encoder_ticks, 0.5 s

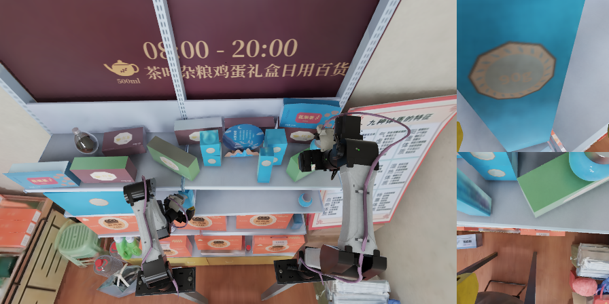R joints -13 77 98 -84 -6 -12, 273 -295 565, 45 0 -89, 1 -100 0, 94. L joints 13 158 37 80 40 28, 358 224 107, 71 -49 -50, -56 -83 2, 94. Camera -124 15 1244, 56 -2 -83, -7 -100 -2
1905,2926,3157,1095,1983,1912,94,2198,3844,2469,2962,2499,2362,94

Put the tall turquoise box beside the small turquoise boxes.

1905,2926,3157,1095,1983,1912,94,2147,3846,2489,3005,2401,2273,94
